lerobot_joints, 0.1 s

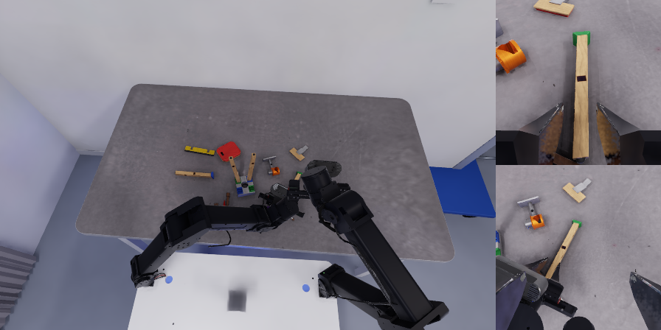R joints 33 60 71 -65 22 27, 247 -220 248, 63 -2 -77, -3 -100 1, 88. L joints -65 128 83 3 -33 -26, 307 -167 41, 74 -36 -58, -43 -90 1, 29. Camera -108 -41 973, 50 3 -86, 5 -100 0
{"right_j1.pos": 32.8, "right_j2.pos": 60.3, "right_j3.pos": 70.8, "right_j4.pos": -65.4, "right_j5.pos": 21.8, "right_j6.pos": 27.3, "right_grip.pos": 100, "left_j1.pos": -64.6, "left_j2.pos": 128.1, "left_j3.pos": 82.5, "left_j4.pos": 3.0, "left_j5.pos": -32.6, "left_j6.pos": -25.8, "left_grip.pos": 33}

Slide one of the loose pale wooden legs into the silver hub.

{"right_j1.pos": 32.8, "right_j2.pos": 60.3, "right_j3.pos": 70.8, "right_j4.pos": -65.4, "right_j5.pos": 21.8, "right_j6.pos": 27.3, "right_grip.pos": 100, "left_j1.pos": -64.2, "left_j2.pos": 129.2, "left_j3.pos": 83.2, "left_j4.pos": 3.8, "left_j5.pos": -31.7, "left_j6.pos": -25.1, "left_grip.pos": 32}
